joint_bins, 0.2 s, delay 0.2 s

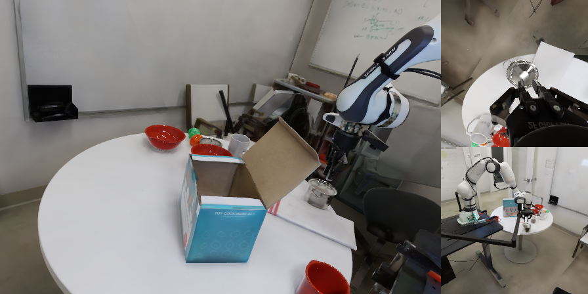R joints -39 40 1 -115 0 155 -79, 468 -363 125, 1 0 -100, -66 75 0, 29. Camera 247 504 504, 57 -70 -42, -69 -69 22

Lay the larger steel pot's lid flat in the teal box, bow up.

127 134 128 132 128 130 127 86
